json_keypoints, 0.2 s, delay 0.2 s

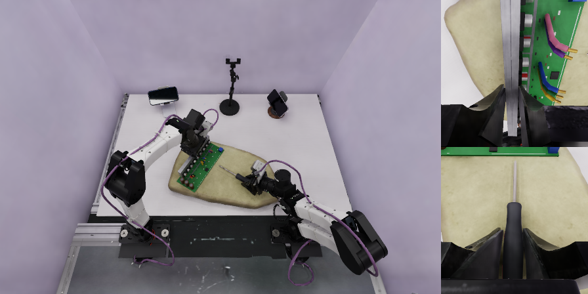R 207 -109 70, 49 80 -34, 85 -53 -1, 28. L 315 118 110, 27 -15 -95, -52 -86 -1, 16. Camera -157 3 970, 51 0 -86, 0 -100 0
{"right": {"points": [147.7, -204.9, 109.9, 186.8, -96.1, 69.9, 227.4, -121.4, 69.3]}, "left": {"points": [282.8, 136.1, 224.0, 305.5, 102.9, 109.5, 324.3, 134.1, 110.0]}}

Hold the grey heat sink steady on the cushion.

{"right": {"points": [149.6, -203.9, 112.8, 182.1, -90.3, 73.7, 237.6, -125.2, 73.6]}, "left": {"points": [278.8, 137.7, 215.2, 300.5, 111.3, 99.7, 311.6, 127.9, 99.7]}}
